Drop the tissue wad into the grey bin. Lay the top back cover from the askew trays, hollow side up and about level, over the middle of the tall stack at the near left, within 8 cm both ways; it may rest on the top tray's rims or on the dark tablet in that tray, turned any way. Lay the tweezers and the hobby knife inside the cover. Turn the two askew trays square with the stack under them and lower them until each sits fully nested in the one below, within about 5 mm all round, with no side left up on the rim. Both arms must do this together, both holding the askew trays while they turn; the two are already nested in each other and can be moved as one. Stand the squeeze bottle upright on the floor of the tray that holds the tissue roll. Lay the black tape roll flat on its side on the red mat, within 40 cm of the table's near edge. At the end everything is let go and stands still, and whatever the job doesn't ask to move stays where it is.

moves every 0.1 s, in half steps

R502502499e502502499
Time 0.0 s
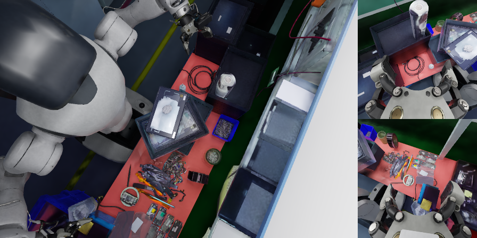C576 R415695179580560495492502400121e328693242 L522685373552557436421503438121e423691413

R507512497504502500500e505506496
R517524495511504500500e512512493
R528534495515506500500e521520487
R537544495519506498500e528524484
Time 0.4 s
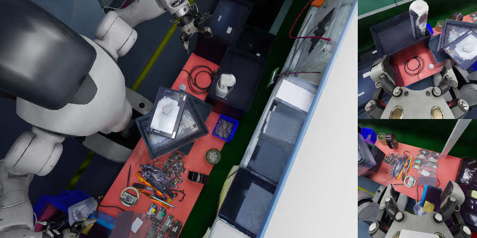C576 R418701178579561497489510401121e330696240 L522685373552557436421503438121e423691413

R549554499522504500500e533528480
R559564501525506502500e539530475
R569570508527504506500e547532471
R578574515527502508500e552532469
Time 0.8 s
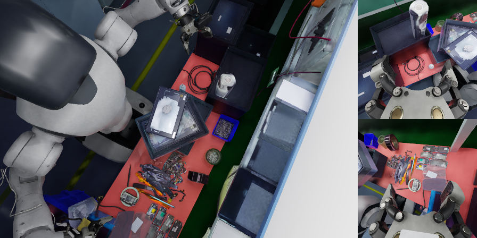C576 R430715179577564505483527405121e338702236 L522685373552557436421503438121e423691413

R586578522526502511500e558530467
R591580529523502514500e559528466
R594578536520500517500e563524464
R594576542518498521500e566520461
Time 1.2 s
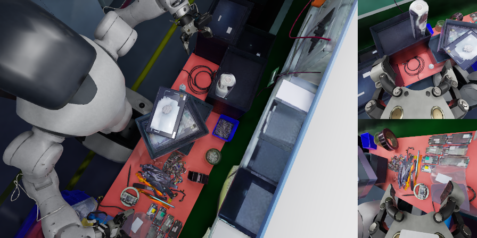C576 R447732184569571514477540411121e350707229 L522685373552557436421503438121e423691413

R591574546512496523500e569516462
R585570546507496525500e569512462
R575564544501496528500e567506463
R567560539497496528500e565502464
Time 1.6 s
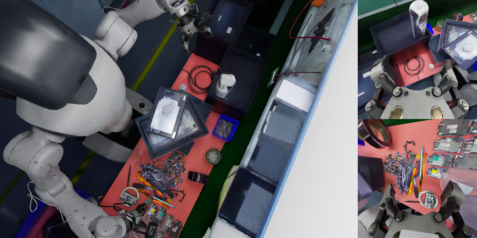C576 R462747193554582517470538413121e363709222 L522685373552557436421503438121e423691413

R559554531491496525500e563498464
R550550525487498525500e559494466
R541542515484500524500e556490468
R534536507482498523500e551488472
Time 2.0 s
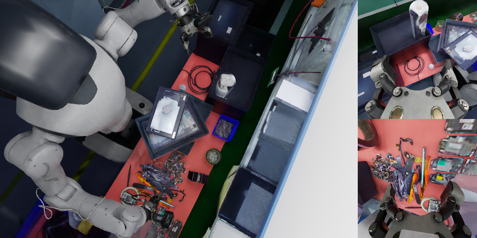C576 R470757197538592509464524410121e374708216 L522685373552557436421503438121e423691413

R525530498480498519500e545486474
R521522493480500515500e538486477
R515516489481502512500e531488480
R511512489483500512500e526488485
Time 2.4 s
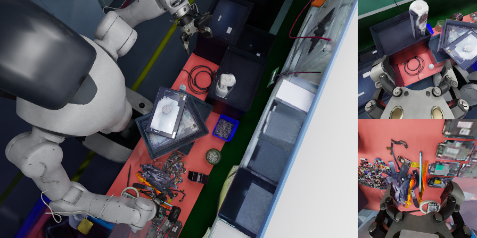C576 R473761196528596496462508408121e381706212 L522685373552557436421503438121e423691413

R507508491488500507500e519492488
R506504493493500503500e510494493
R502502495e505498496
hold
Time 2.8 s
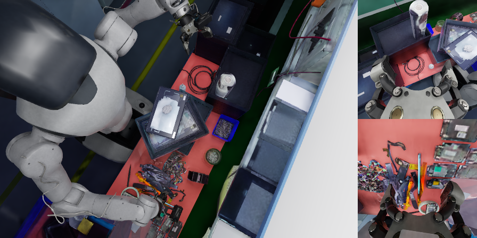C576 R474762195526596492462503408121e383705211 L522685373552557436421503438121e423691413

hold
hold
hold
R499510498500500500460
R499522498500500500460
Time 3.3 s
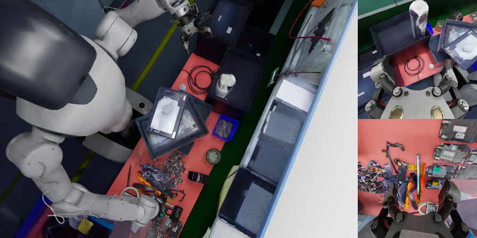C576 R474763194526596492461502408100e383704211 L522685373552557436421503438121e423691413

R499532503501500502460
R499532507501498502460e499490487
R499530507501498502460e497488484
R496528495498498501461
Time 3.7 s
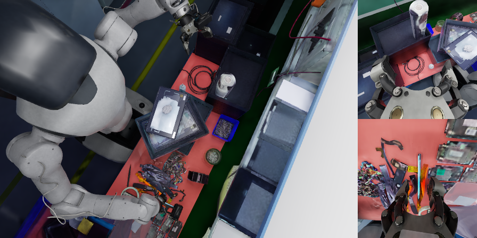C576 R475769195526596492462502407043e383704210 L522685373552557436421503438121e423691413

R497528497500500500476
R497530503501500502490
R499520507501500502472
R501508506502498499473e500496496
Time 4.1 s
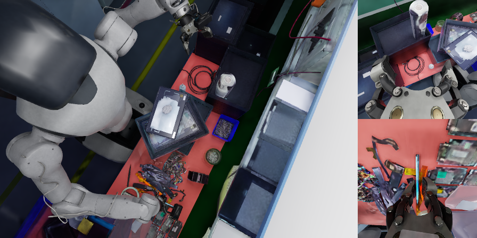C576 R474773194525596492462502408010e383704210 L522685373552557436421503438121e423691413

R500502504502498499485e499494492
R496502502501500502495
R498502501500500500495
R499502503500500500495
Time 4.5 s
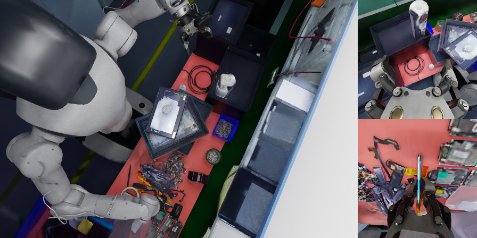C576 R474773194526596492462502407006e383703209 L522685373552557436421503438121e423691413

R499490503
R499476503
R502468499
R503468497
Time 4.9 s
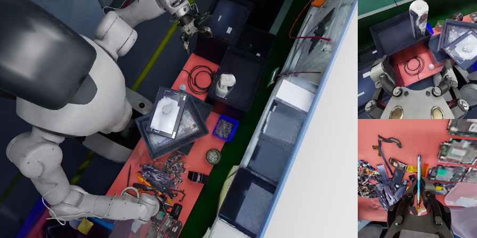C576 R474769195525597492463502407006e383702208 L522685373552557436421503438121e423691413

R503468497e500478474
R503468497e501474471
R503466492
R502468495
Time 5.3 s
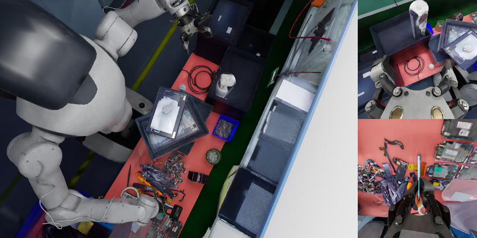C576 R474764195525597492462502407000e382699205 L522685373552557436421503438121e423691413

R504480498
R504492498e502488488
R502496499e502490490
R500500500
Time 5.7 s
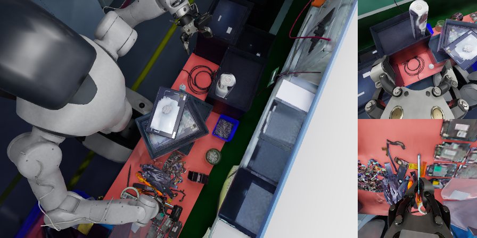C576 R474762195525596492462502407000e382698203 L522685373552557436421503438121e423691413

R500500500
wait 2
R502512499500500500524
R503524497500498500524
R502532499501498502518
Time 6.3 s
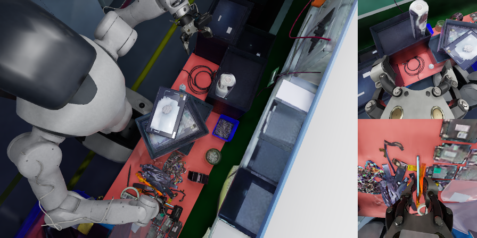C576 R474765194525596492463502407021e383698204 L522685373552557436421503438121e423691413

R503528501
R503528503e505496496
R502530504e504494494
R498528496
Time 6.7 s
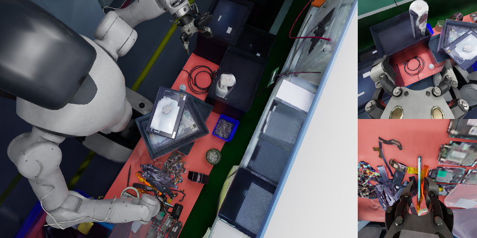C576 R474771194525597492463502407023e384698204 L522685373552557436421503438121e423691413

R500526496
R503516501
R502506506502498499477
R502502504500498500477
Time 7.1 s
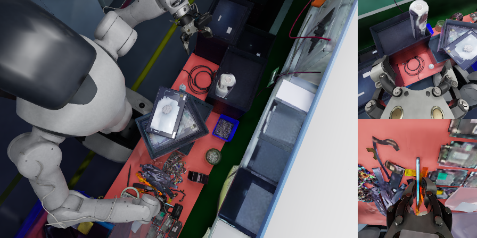C576 R475773194525597492463502407009e384698204 L522685373552557436421503438121e423691413

R499502503500498500487
R501500502500500500495
R501500502500500500495
R501500502500500500495
R501488502
